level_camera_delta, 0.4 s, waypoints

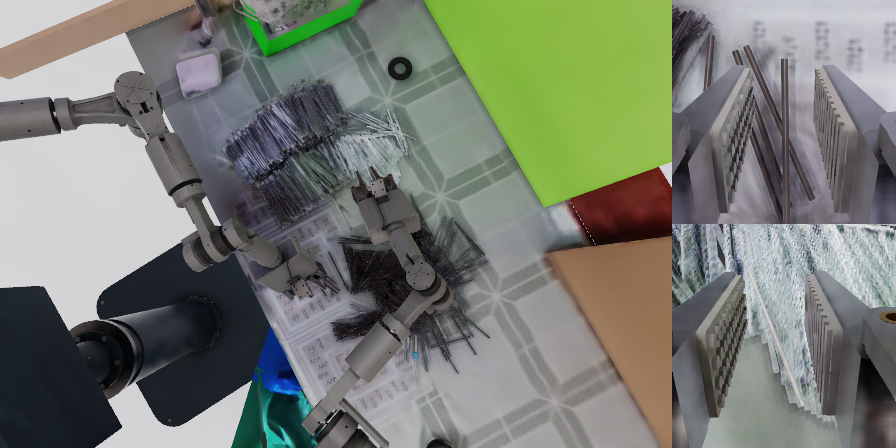R 63 975 205, -23 71 67, 95 0 32, 23. L -53 975 -39, 33 90 -29, -84 14 -52, 24. Camera 1049, -1 99 10, 100 1 0

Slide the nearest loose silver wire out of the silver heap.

R495510506500499500502 L506509500500499499502
